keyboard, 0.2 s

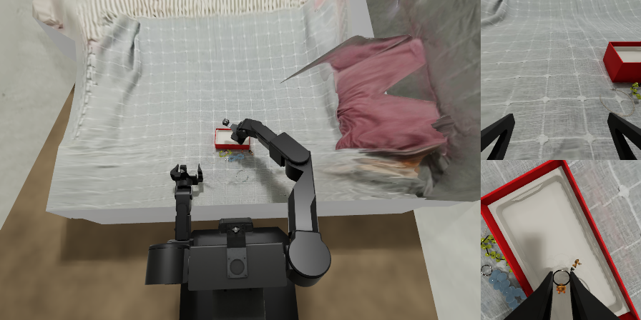R -9 1176 606, -30 94 16, 47 0 88, 18. L -239 1160 442, -2 34 94, 100 0 2, 99. Camera 1235, 1 93 38, 100 -1 0

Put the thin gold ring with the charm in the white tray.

R> a1 f2 z14 L> x1
